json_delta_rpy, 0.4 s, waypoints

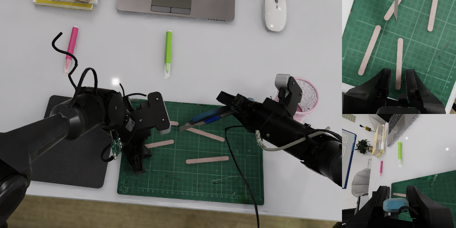R 376 -121 107, 61 66 -44, 0 -55 -84, 29. L 310 47 18, 6 -32 -95, -96 -27 3, 23. Camera -2 6 853, 42 -1 -91, 5 -100 4

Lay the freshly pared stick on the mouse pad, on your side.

{"right": {"position": {"x": -0.2, "y": 0.1, "z": -0.3}, "grip": 0.00}, "left": {"position": {"x": -3.2, "y": 2.4, "z": -10.7}, "rotation": {"roll": 1.0, "pitch": 1.1, "yaw": -0.1}, "grip": 0.00}}
